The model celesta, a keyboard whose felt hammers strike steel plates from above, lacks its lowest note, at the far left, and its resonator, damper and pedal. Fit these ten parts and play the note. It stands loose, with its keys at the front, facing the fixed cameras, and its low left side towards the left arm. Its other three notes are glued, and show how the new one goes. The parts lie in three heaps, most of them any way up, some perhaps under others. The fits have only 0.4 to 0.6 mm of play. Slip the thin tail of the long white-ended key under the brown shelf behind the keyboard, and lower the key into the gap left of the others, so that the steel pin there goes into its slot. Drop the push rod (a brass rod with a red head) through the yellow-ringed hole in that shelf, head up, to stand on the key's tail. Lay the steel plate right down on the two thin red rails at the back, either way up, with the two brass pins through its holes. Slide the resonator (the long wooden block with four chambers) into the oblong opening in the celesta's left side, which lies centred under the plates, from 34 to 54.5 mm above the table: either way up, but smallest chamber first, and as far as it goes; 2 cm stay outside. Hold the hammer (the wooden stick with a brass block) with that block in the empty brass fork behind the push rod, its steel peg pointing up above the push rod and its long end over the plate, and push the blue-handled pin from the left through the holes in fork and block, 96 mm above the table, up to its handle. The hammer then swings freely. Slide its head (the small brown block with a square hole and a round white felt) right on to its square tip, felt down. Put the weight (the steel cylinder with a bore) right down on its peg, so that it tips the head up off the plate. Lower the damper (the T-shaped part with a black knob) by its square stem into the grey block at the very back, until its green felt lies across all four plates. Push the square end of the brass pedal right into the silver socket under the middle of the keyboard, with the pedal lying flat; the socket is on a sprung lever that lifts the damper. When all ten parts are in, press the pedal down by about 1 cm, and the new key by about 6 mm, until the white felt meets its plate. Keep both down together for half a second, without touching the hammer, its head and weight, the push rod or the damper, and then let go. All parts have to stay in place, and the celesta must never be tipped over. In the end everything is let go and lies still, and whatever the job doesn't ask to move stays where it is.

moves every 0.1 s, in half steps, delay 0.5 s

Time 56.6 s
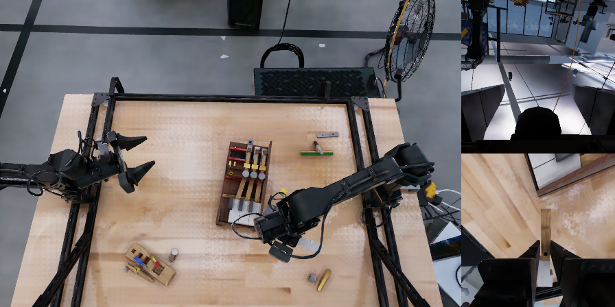C566 R540734298503600496557502582014 L450708346592491539463516591080

R407546563494572498490
R419550554494564495490
R428542548494558498490
R446530534497540500490
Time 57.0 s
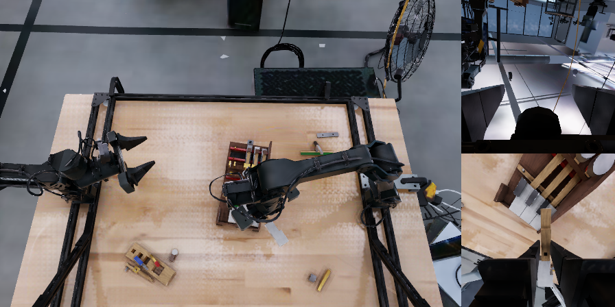C566 R522732311502600491591502542014 L450708346592491539463516591080

R465524529498528499490
R482512517500512500490
R494506508
hold
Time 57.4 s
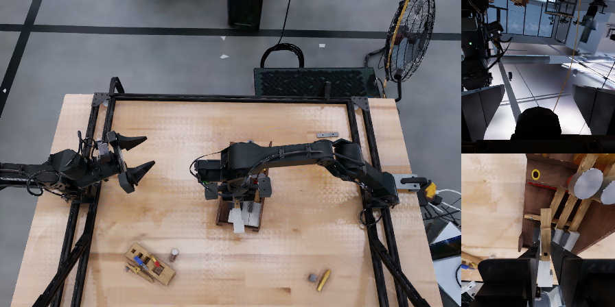C566 R506741322500599488600500498014 L450708346592491539463516591080

hold
hold
hold
R502504501
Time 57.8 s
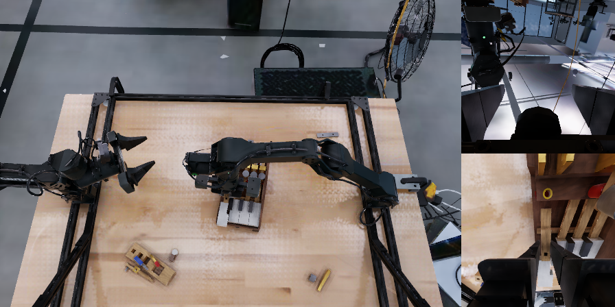C566 R501745326499599488599499485014 L450708346592491539463516591080

R502508504
R501510506
R501508506499500502490
R501508506
R502504507
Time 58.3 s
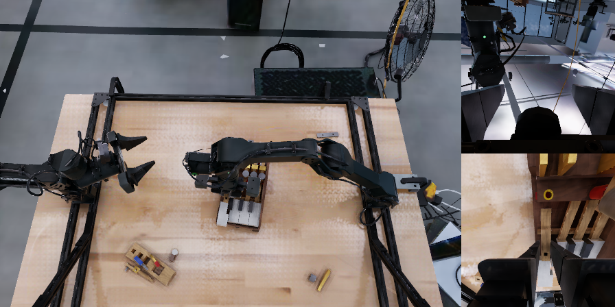C566 R501746326499599488599499485014 L450708346592491539463516591080

R501502508
R502502511
R500500510
R503502510503500500490
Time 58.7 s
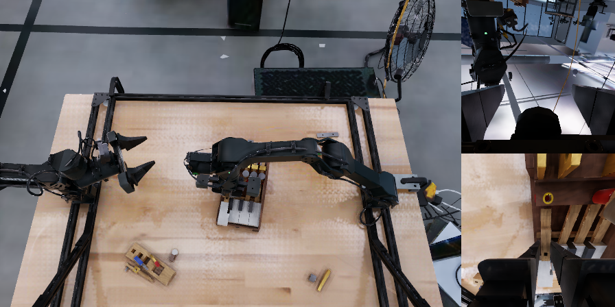C566 R502748327498599487599500485014 L450708346592491539463516591080

R501502508
R503502510
R502500511
R501500506
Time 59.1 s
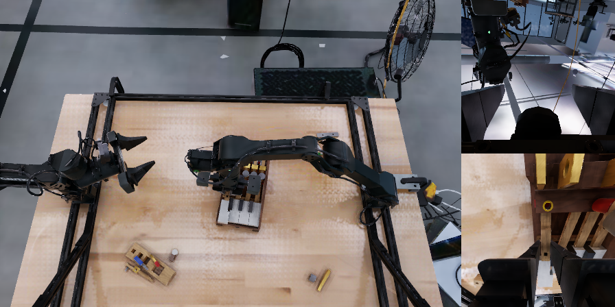C566 R502748329498599487599500485014 L450708346592491539463516591080

hold
hold
hold
R500502503503500500490
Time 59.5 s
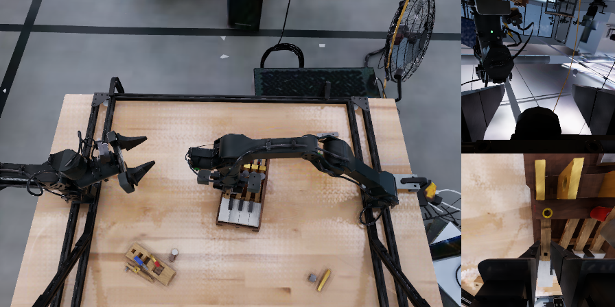C566 R502748330498599488599500485014 L450708346592491539463516591080

R501500506504500501490
hold
hold
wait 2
R499506502503500500490
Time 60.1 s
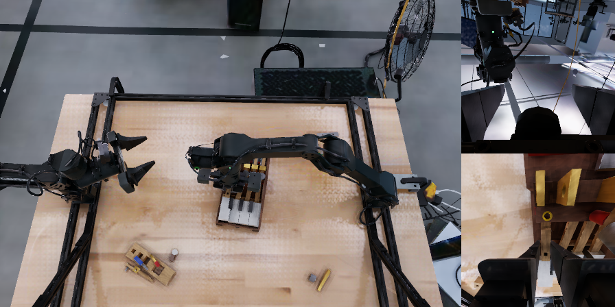C566 R502748331498599489599500485014 L450708346592491539463516591080

R499510502506500499490
R500508500
R500508500504502498490
R502508501507502498490
R502508501507500498490
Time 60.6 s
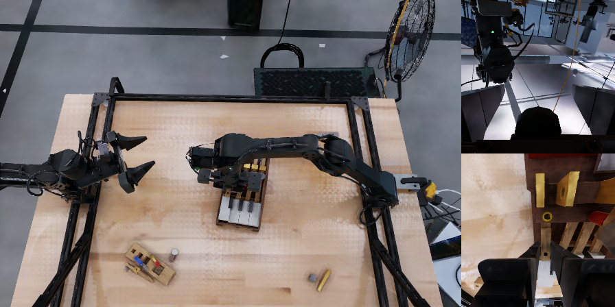C566 R502748331498599490599501485014 L450708346592491539463516591080

R500508500507500498490
R500506500
hold
hold
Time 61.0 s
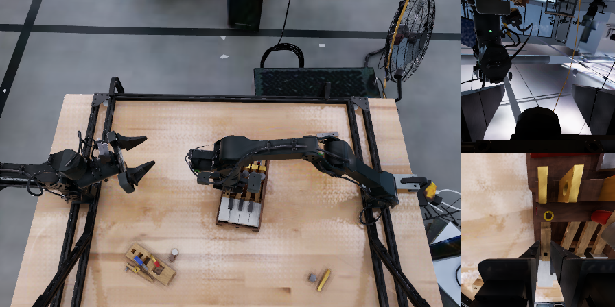C566 R502749331498600494599501485014 L450708346592491539463516591080

hold
R500504500
R499504502503500500490
hold
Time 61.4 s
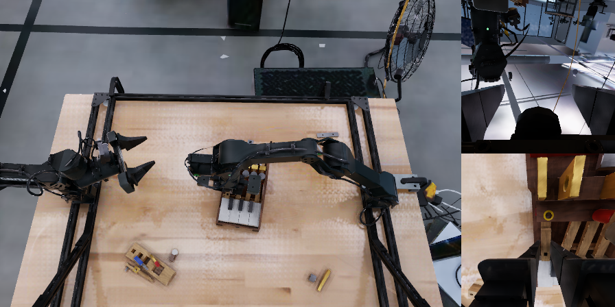C566 R502750331499600497599501486014 L450708346592491539463516591080

hold
hold
R500500500
hold
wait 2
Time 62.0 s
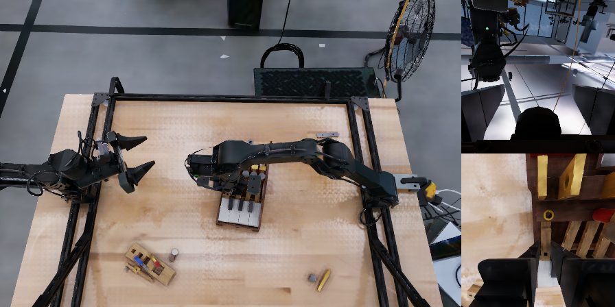C566 R502750331499600498599501486014 L450708346592491539463516591080

hold
hold
hold
R500500500500500500514
R499498502500500500508
R500500500500500500506
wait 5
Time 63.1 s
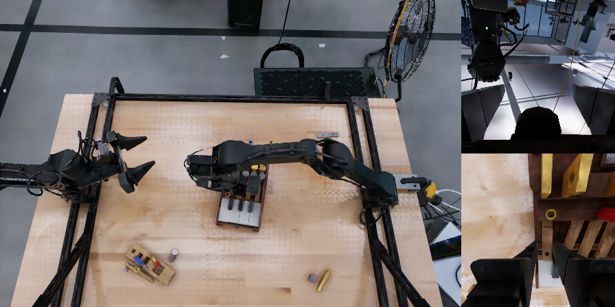C566 R502750331499600498599501486021 L450708346592491539463516591080

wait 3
R500496500
R500492497
R499480492
R498470486
R516452482502498501500
R533438483503498502500
R564428491508496503500
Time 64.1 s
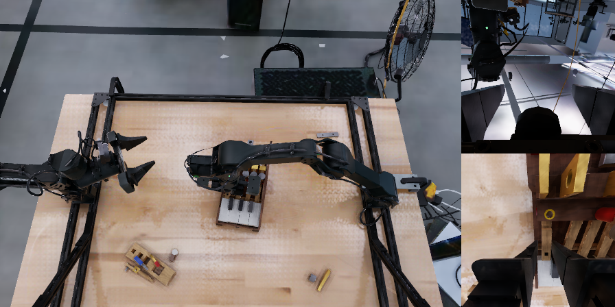C566 R502750331499600498599501485021 L450708346592491539463516591080

R585424497509496504500
R598436507511496506500
R597448514511496506500
R599472528512496504500
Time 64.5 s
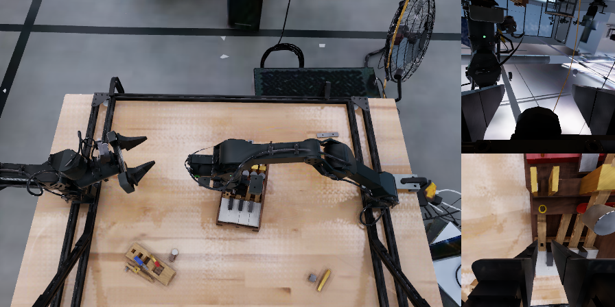C566 R505742329500600500599500486021 L450708346592491539463516591080

R601490536510496503500
R606508546509496504500
R608516552511496506500
R608520552511496506500
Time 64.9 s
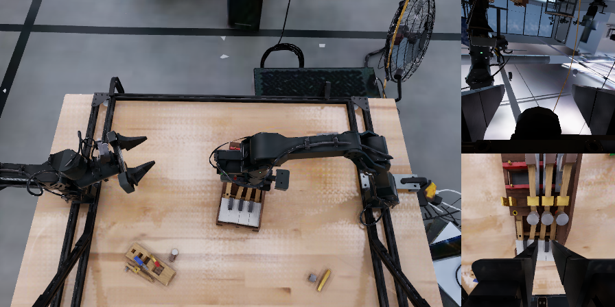C566 R524729330497600507599504488021 L450708346592491539463516591080

R607518554511494506500
R607518554509494504500
R607518554510496503500
R607520554512496504500
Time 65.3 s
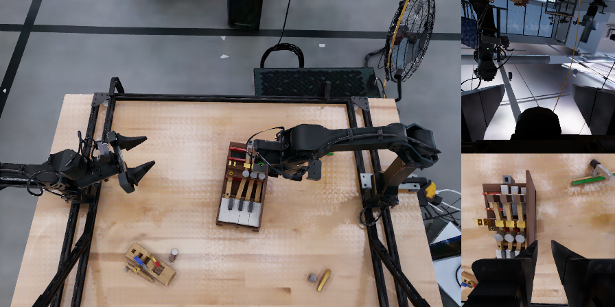C566 R545729340494599514599507491021 L450708346592491539463516591080

R609520555511496506500
R601518552511494506500
R596518548509496504500
R578514539508496503500
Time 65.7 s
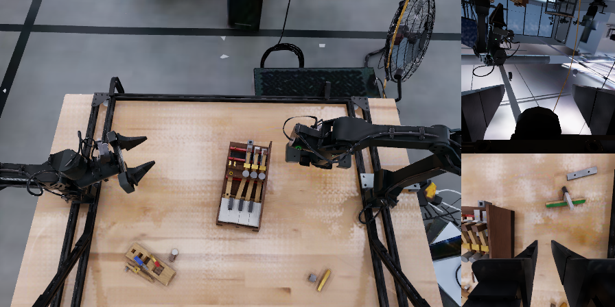C566 R567732351491598520599510495021 L450708346592491539463516591080

R563510533508496503500
R542506524508496503500
R532504517
R520502510
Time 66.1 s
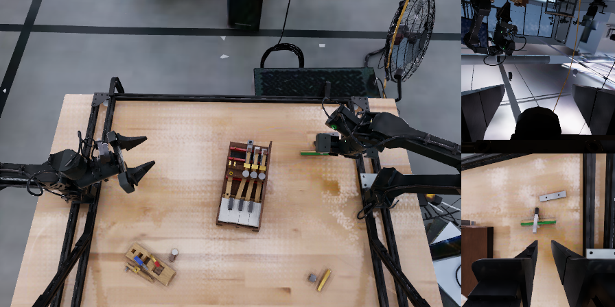C566 R588736362487596526599514497021 L450708346592491539463516591080

R511500508
R502498504
hold
hold
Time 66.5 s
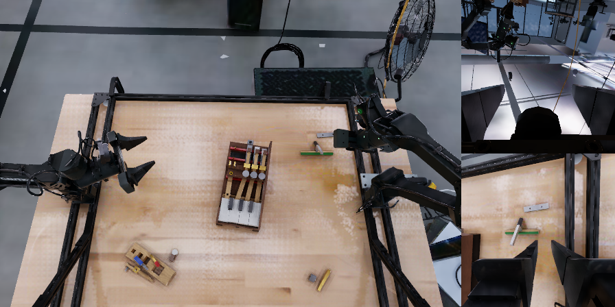C566 R599738367486595529599515500021 L450708346592491539463516591080

hold
R496500505498506503511
R497500508494514505511
R492502517487532510507
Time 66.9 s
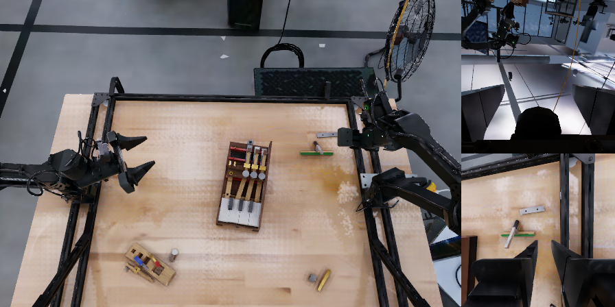C566 R601739368486595529599515500021 L450708346592491539463516591080

R489502524480546513500
R486504535471566518500
R484506541463580522500
R480506545459586524500
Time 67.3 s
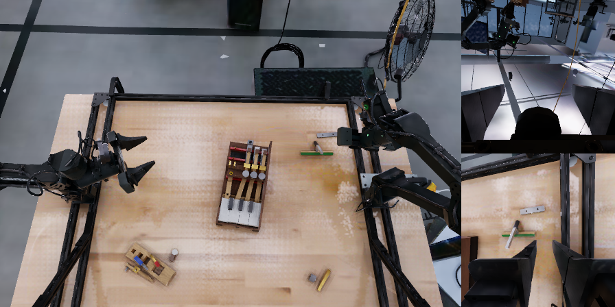C566 R600739368485595528599517496031 L450708346592491539463516591080

R479506547459588524500
R479506544459588524500
R479506544459586524500
R482512537466572522500
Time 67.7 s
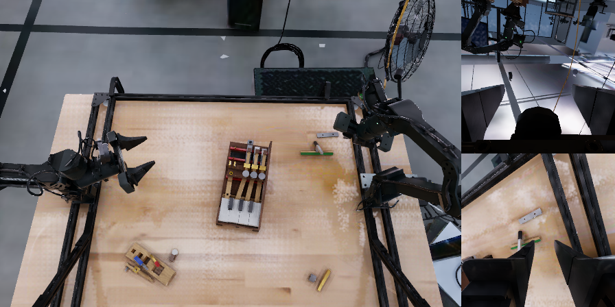C566 R598740375484597516585522452031 L450708346592491539463516591080

R483516532472560517500
R485530519486534509500
R487542510495514504500
R493538500
